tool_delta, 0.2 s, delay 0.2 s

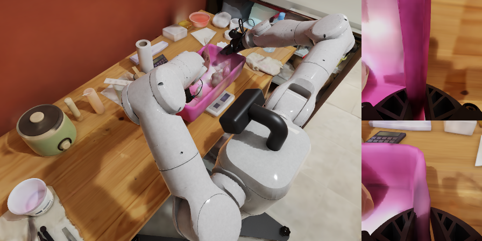R 224 725 983, -60 67 43, 58 0 81, 12. L -59 723 640, -34 91 24, -58 0 -81, 11. Camera 868, 0 81 59, 100 0 0

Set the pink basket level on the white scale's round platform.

R493504505500500499488 L505497508500500500489
